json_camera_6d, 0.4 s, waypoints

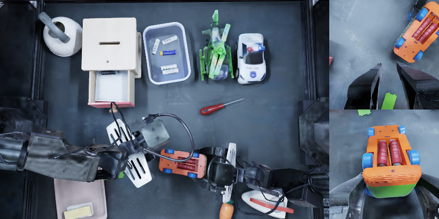R 85 156 688, -80 -7 59, 16 -98 10, 60. L -41 98 618, 41 0 91, 49 85 -22, 24. Camera 749, -4 -11 -99
{"right": {"position": [0.085, 0.156, 0.688], "rotation": [-0.574, -0.178, -0.799, 0.165, -0.981, 0.101], "gripper": 0.060}, "left": {"position": [-0.041, 0.098, 0.618], "rotation": [0.772, -0.534, -0.345, 0.486, 0.846, -0.221], "gripper": 0.024}}

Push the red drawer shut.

{"right": {"position": [0.085, 0.156, 0.688], "rotation": [-0.574, -0.178, -0.799, 0.165, -0.981, 0.101], "gripper": 0.019}, "left": {"position": [-0.102, 0.078, 0.621], "rotation": [0.352, -0.866, -0.356, 0.901, 0.417, -0.121], "gripper": 0.024}}
